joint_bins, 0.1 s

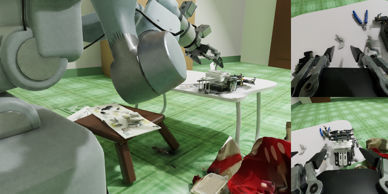R joints -61 62 7 123 65 -41 66, 506 -220 97, 77 -15 -62, -20 -98 -1, 101. L joints 29 -69 23 -101 -84 43 -66, 567 4 55, 65 -14 -74, -19 -98 1, 51. Camera -288 -665 232, 68 68 -28, 70 -71 -1

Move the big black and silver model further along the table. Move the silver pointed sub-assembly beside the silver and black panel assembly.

128 128 128 128 128 128 128 255 128 129 128 127 128 128 128 126
